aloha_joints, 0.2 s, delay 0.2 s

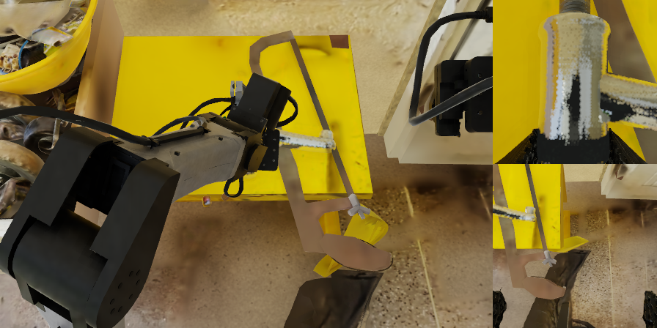R joints -14 77 100 -85 -5 -11, 273 -237 315, 48 -2 -88, -2 -100 1, 94. L joints -29 110 64 -14 -13 -21, 403 7 27, 53 -5 -85, -9 -100 0, 42. Camera -9 8 709, 49 0 -87, -1 -100 -1
[-0.508, 1.915, 1.113, -0.248, -0.229, -0.362, 0.45, -0.236, 1.336, 1.739, -1.476, -0.088, -0.197, 1.00]

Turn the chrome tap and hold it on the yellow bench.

[-0.509, 1.849, 1.194, -0.401, -0.227, -0.363, 0.00, -0.236, 1.336, 1.739, -1.476, -0.088, -0.197, 1.00]
